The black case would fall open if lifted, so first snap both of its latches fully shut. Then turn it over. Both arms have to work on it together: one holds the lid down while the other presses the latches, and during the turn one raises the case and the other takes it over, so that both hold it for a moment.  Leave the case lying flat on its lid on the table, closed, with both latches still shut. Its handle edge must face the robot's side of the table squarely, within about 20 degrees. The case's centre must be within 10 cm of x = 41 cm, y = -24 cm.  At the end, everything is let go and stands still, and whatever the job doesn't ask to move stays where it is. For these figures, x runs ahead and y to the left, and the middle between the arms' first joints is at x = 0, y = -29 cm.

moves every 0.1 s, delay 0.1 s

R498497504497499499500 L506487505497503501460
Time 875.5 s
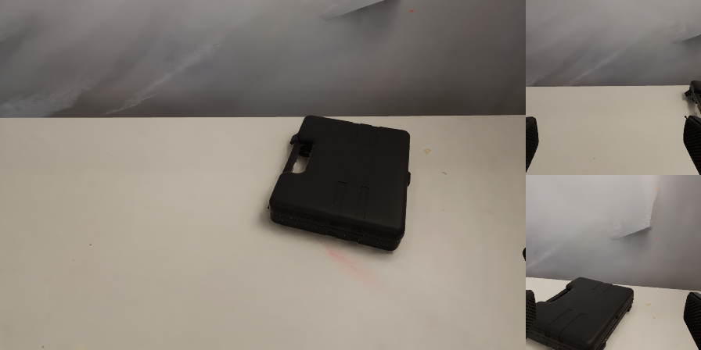C543 R565560295487498599599500513100 L428565294513506599599496487099

R497494508493499499500 L511474511494505502460
R494489517488498498500 L523457526490509503460
R491485523485497497500 L532448539487512505460
R488488530483496496500 L541452551486513506460
R487491534483496496500 L545460558487513506462
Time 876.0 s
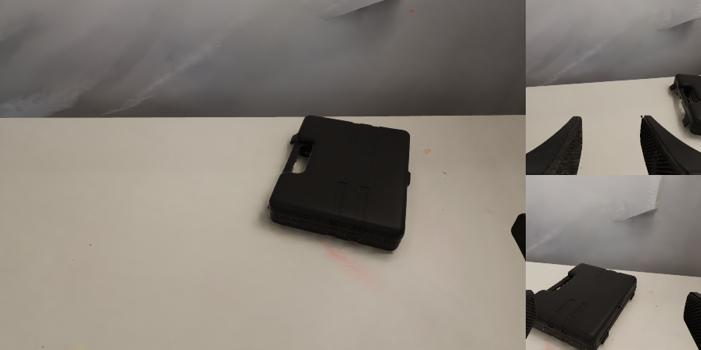C543 R563557301485515598599500515100 L437550305524521595597499476023

R486496536483496495500 L549476562487512505477
R485499537484496495500 L552486563488512505495
R485504537485496496500 L556498562488511504500
R485507537486496496500 L558505561489511504500
R485510536487496496500 L559515557489510504500
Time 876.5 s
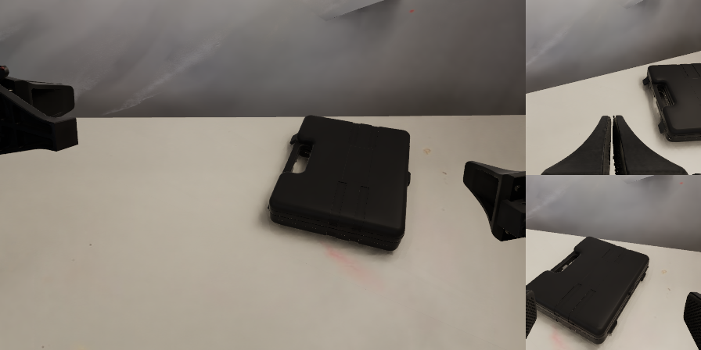C543 R558557315483537591598500519100 L455544328535538585592501462000

R485511536487495496500 L560522554490510505500
R485514534488496497500 L561529549491510504500
R484516533488496497500 L561534546491510504500
R485519532489496497500 L560541541492510504500
R485521531489496497500 L560546537492509504500
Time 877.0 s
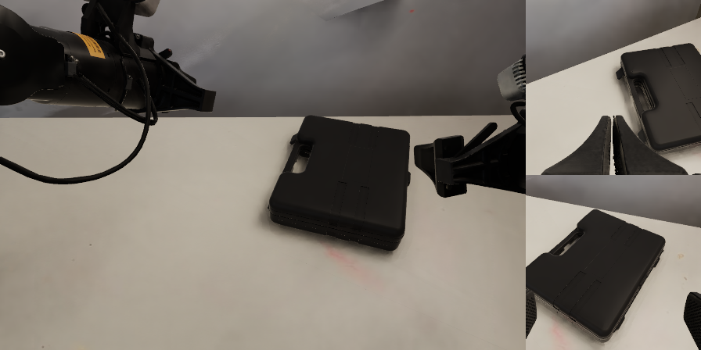C543 R552565330481555581597499523100 L479557350542553573586502449000

R485522529490496497500 L559551531492509504500
R485524528490496497500 L557554527492508504500
R486522524492497498500 L549550520493507503500
R488519520493497498500 L542545514495506502500
R490514514495498499500 L531533509496505501500
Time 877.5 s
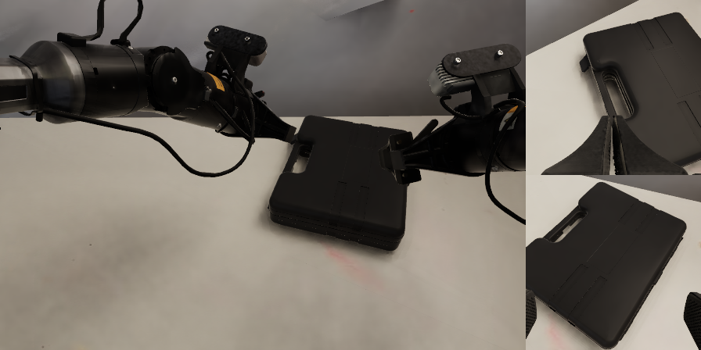C543 R548575341480567572596500527100 L501579362546564561579501439000

R492509510496498499500 L524523506497504501500
R494504506 L515510504
R496500503 L509503502
R497499502 L505499500
R497498501 L504498500
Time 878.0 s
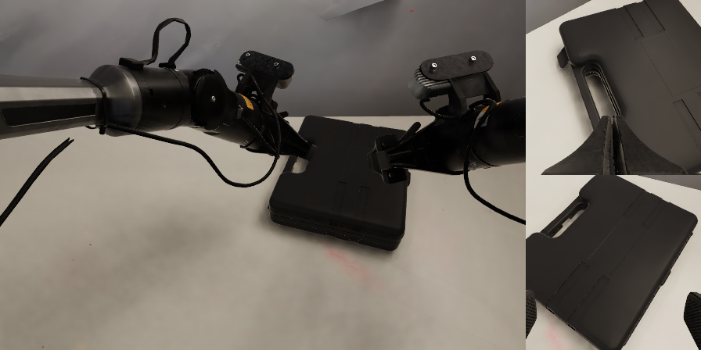C543 R546579344480570568596500528100 L507587364547567557577500436000

R497498501 L504499500
R497498501 L504499500
R497498501 L503499500
R498499501
hold
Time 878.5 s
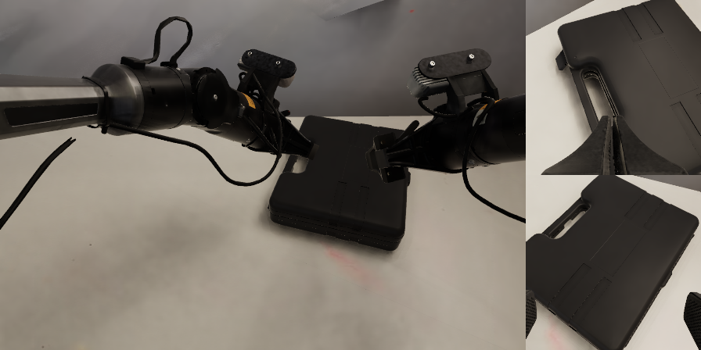C543 R546578344480570568596500529100 L508587364548567557577500436000

hold
hold
L505506506496497499530
L510513512492494499530
L510526523486485500521
L507537531483478503500
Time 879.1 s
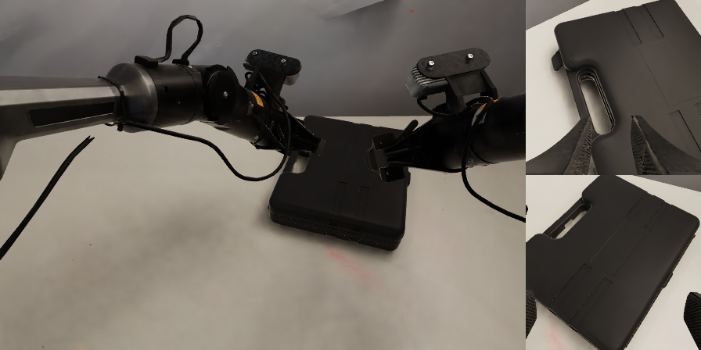C543 R545578344480570568596500529100 L511589367547569556579495439027

L500542534485474505500
L494542533489474506500
L494536526493483505500
L496530519496491504500
L498528514497497503500
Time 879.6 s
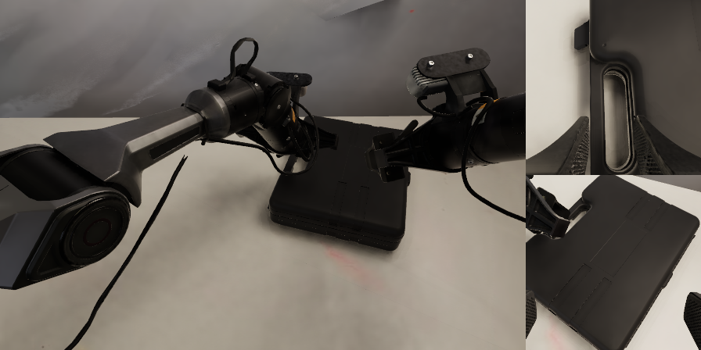C543 R545578344480570568596500529100 L513606379527580553594492466029

L498528512497499502500
L497525509498499502500
L496522506498500502500
L497516502
L497508501
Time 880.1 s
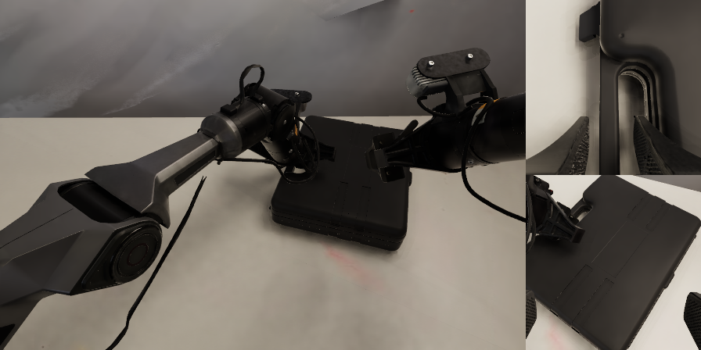C543 R545578344480570568596500529100 L513616382524582551595493468029

L498503500
hold
hold
R498500499 L499501500500500500471
R496500497500499500500 L499501501500500500471
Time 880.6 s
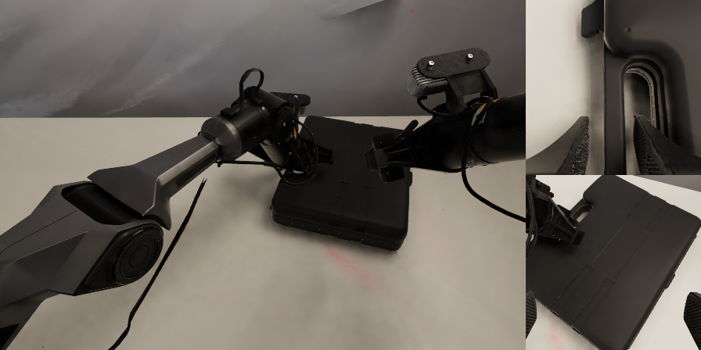C543 R545578344480570568596500529100 L512617382523583551595493468022

R491500494500497500500 L496499499500500501484
R488500492501496500500 L491498496500500501487
R484499489501495500500 L483497491500500502487
R482499486500494500500 L475496488501499502487
R480498485501494500500 L467496486501499503490
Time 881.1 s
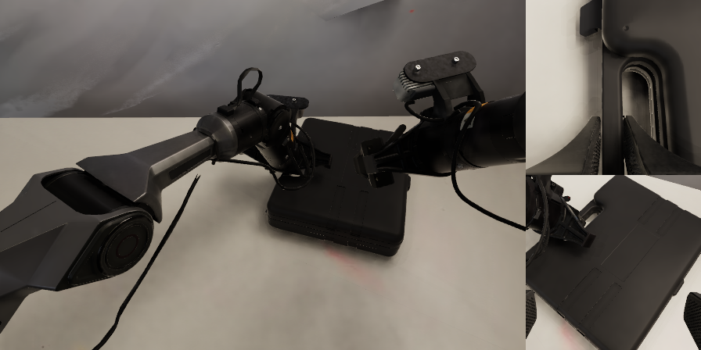C543 R540578342476570567594500534100 L510617380523583550594494466013

R479499483500494500500 L461497486502498503490
R479500482500494500500 L458497486502498503490
R480500483500494499500 L456497487502498503490
R483501485500495499500 L461498490502498502490
R485501486500495499500 L467500492502498502490
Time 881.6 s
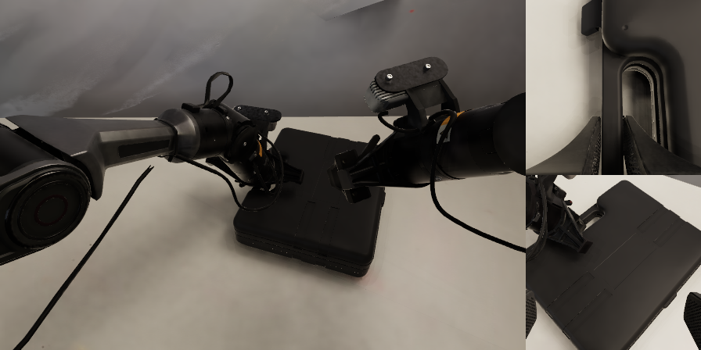C543 R531578337470570565591500542100 L497617371520584550594498466013

R490501489500496499500 L476500496502498501490
R494500491 L482501497
R499501493 L488501500
R501501495 L491500502
R502501496 L493500503
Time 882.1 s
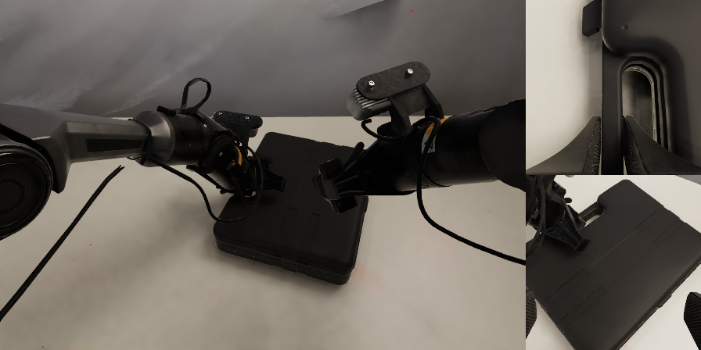C543 R526578334467570563589500546100 L490617369519584551594499467013

R503501496 L493501503
R503501497 L493500503
R503501497 L493500503
R502501497 L494500503
R502501498 L496500503
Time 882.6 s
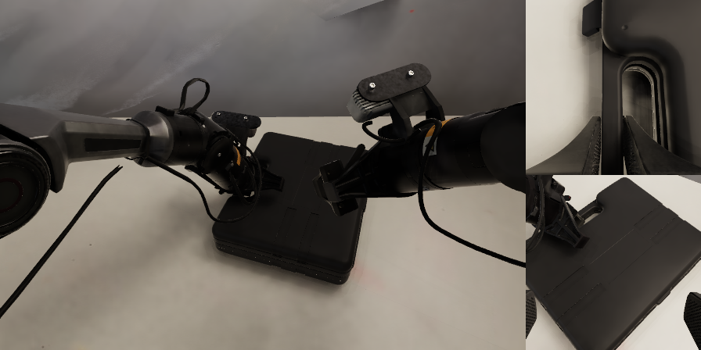C543 R527578333468570563589500546100 L490617369518584551595499468013

L497500502
L498500502
L499500502
hold
hold
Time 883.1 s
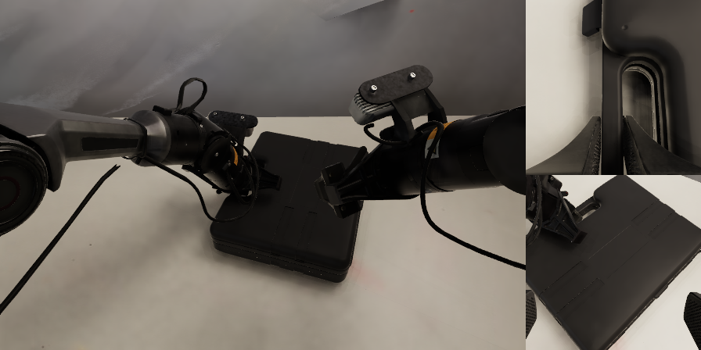C543 R527578333468570563589500546100 L489617369518584552595499469013

hold
L500500501501501501518
L499500501501501501518
L499495501501500500514
L502491497
L503478490501500499500
L502465486502500499500
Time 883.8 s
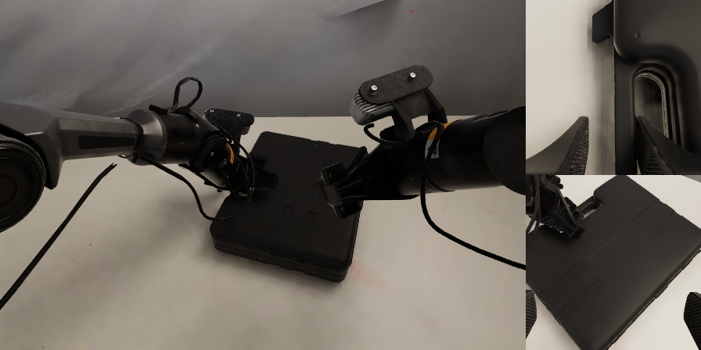C543 R527578333468571563589500546100 L487617370517583553595501468029

L500457481503500498500
L500455478503500498500
L501466478
L502477481501499498500
L504488485
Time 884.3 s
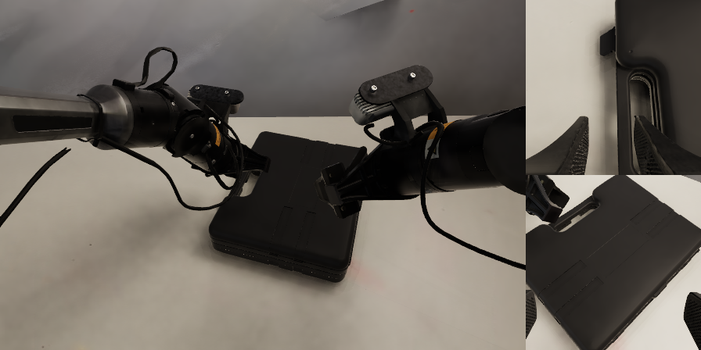C543 R527578333468571563589500546100 L484602366519579558595501468029

L505494488
L508494492
L509494493
L509493493
L509493494
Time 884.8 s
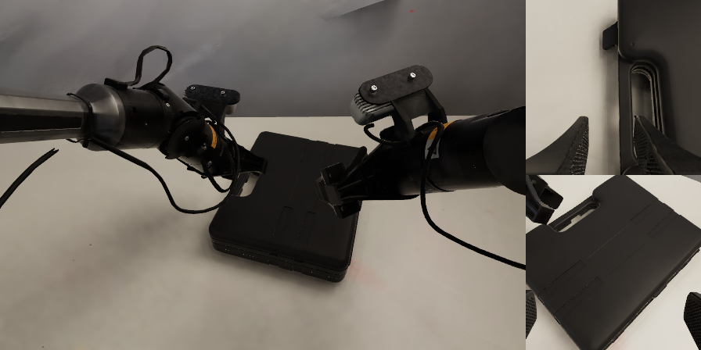C543 R527578333468571563589500546100 L483602364518579558595501468029

L507495495
L503498496
L501499498
hold
hold
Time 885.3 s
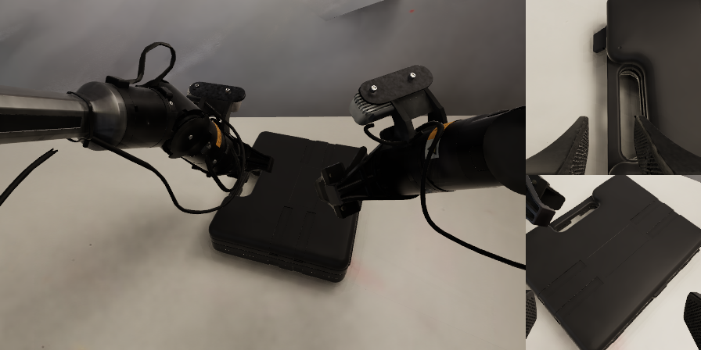C543 R527578333468571563589500546100 L486600363520579558595500468029

hold
hold
hold
R492504517498500500500 L494508507494501498470
R485509533496500499500 L487516513489501495470
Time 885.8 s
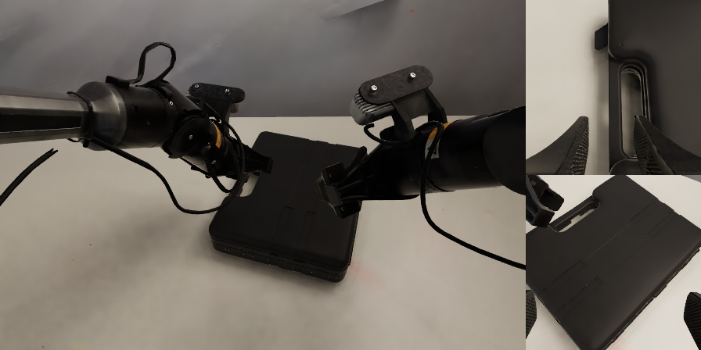C543 R527578333468571563589500546100 L485600363519580557595500468023

R474526558492501496500 L485521525487506487484
R481524545493501496500 L487520524490506487500
R479537553491501495500 L490518533491510479500
R482550547489501494500 L494510544499511475500
R482564548488501493500 L497504553505513471500
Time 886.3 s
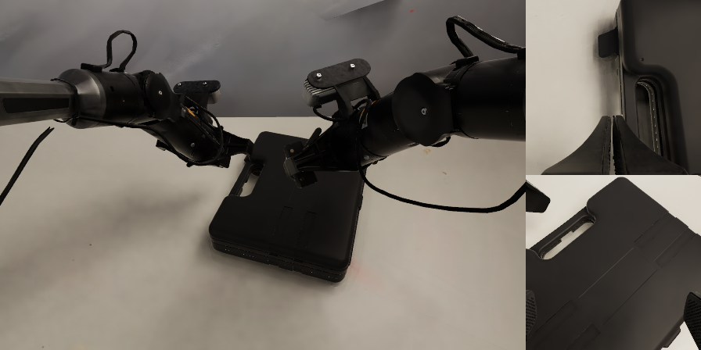C543 R518588352471577557589500545100 L482605373539581544590476463000

R492561528490501495500 L498513543506509478500
R498550513494501497500 L502524529503507487500
R500535505 L509529515500505495500
R498526506 L514528508499504498500
R499518503 L510519503
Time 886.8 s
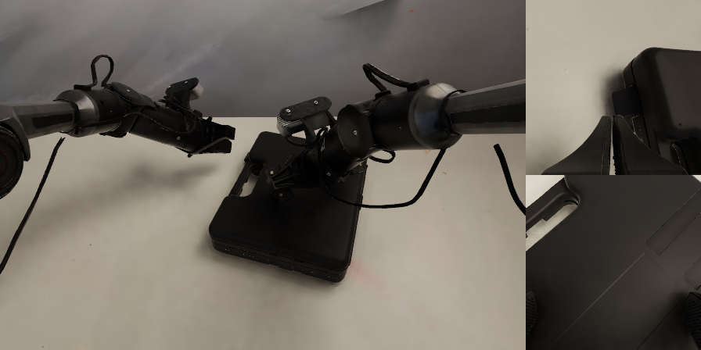C543 R514608361475583550590500545100 L482611388561567543579458455000

R501514500 L506511501
R502514497498500498500 L503506500
R503514495497500498500 L501504500
R503514495497500498500 L501505499
R503514495496500498500 L500505499
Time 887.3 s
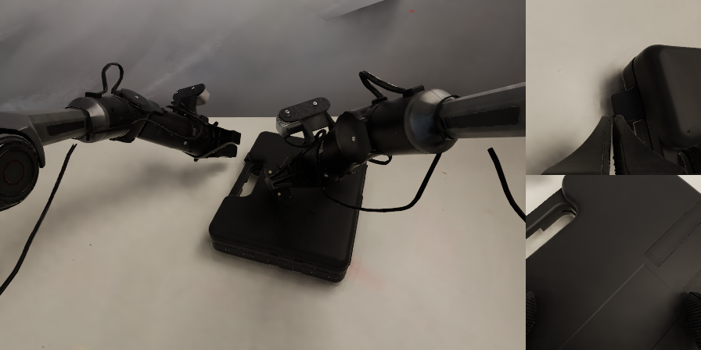C543 R513608363474581553590500544100 L484614389561566543578458454000

R503513495496500498500 L500505499
R503512495497500498500 L500504499
R502512495497500498500
R502512495497500498500
R503511495497500498500
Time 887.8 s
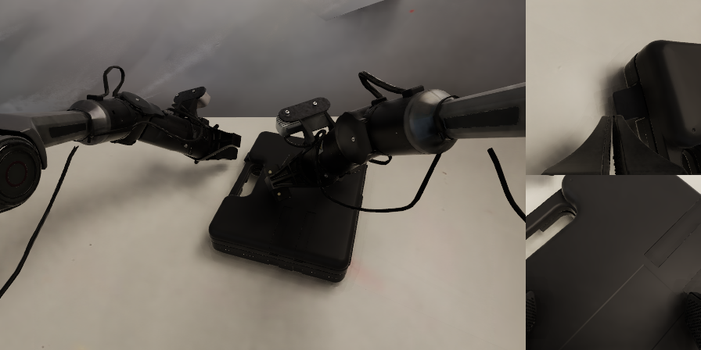C543 R513608363474581553590500544100 L484615389562567542578457454000

R503510496497499498500
R503511496497499498500
R502511495497499498500
R502510495497499498500
R502510495497499498500
R502510495497499498500
R502511495497499498500
R502511495497499498500
R502510495497499498500
R502510495497499498500 L509499509
R502510495497499498500 L518499518
R502511495497499498500 L519503518
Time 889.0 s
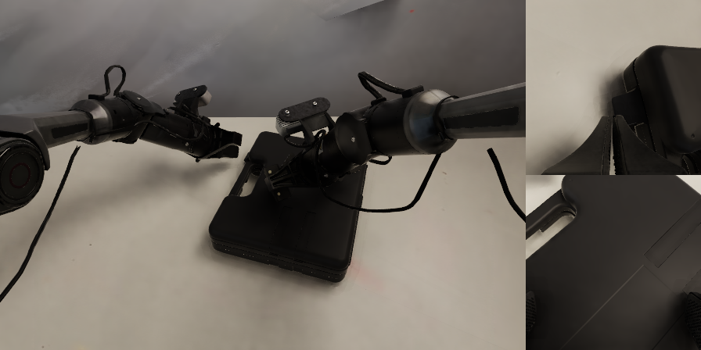C543 R513608363474581553590500544100 L485614391562566543577457453000

R502510495497499498500 L516509511
R502510495497499498500 L510514504
R502511495497499498500 L506516501
R502511495497499498500 L505516499
R502511495497499498500 L505515499
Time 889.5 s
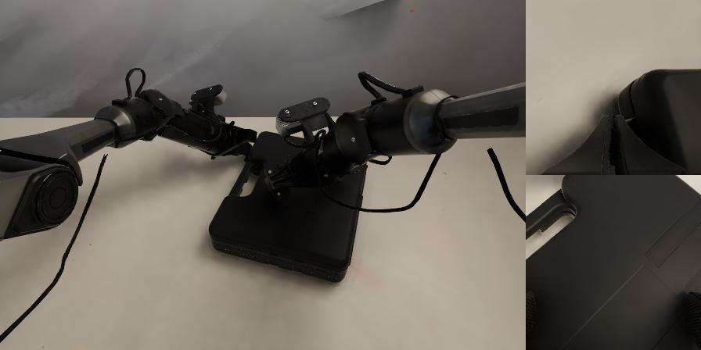C543 R513608363474581553590500544100 L491617394563566542577456453000

R502511495497499498500 L507515497
R502510495497499498500 L509516496
R502510495497499498500 L512514494
R502511495497499498500 L514513492
R502511495497499498500 L513513491
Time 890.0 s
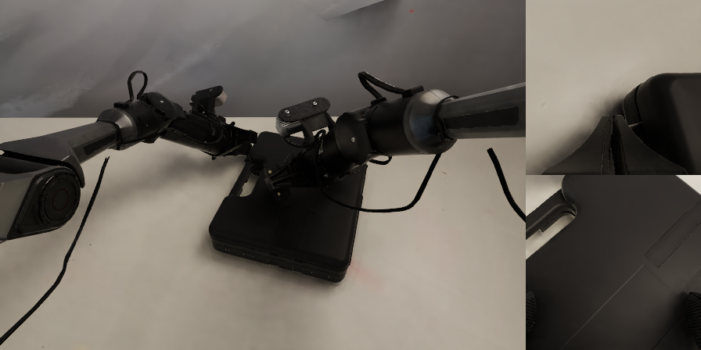C543 R513608363474581553590500544100 L491618396562565544578458454000

R502510495497499498500 L512513491
R502511495497499498500 L510513491497502501500
R502511495497499498500 L510512491497502501500
R502510495497499498500 L510512491497502500500
R502511495497499498500 L510512490497502501500
R502511495497499498500 L509512491498502501500
R502510495497499498500 L508511491497502500500
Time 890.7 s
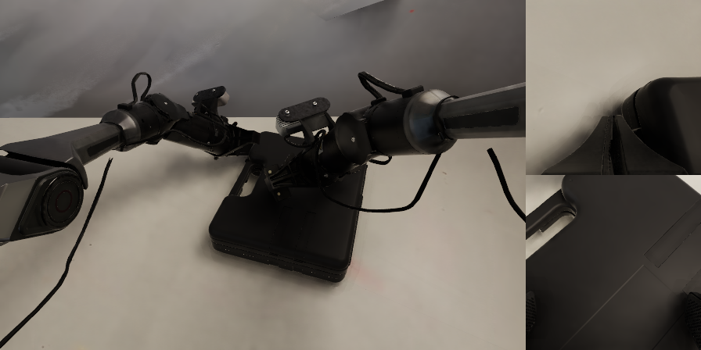C543 R513608363474581553590500544100 L492619396561565545578459454000

R502510495497499498500 L507510491497502500500
R502511495497499498500 L505508492497501500500
R502511495497499498500 L503505494
R502510495497499498500 L501498499
R502511495497499498500 L500498499
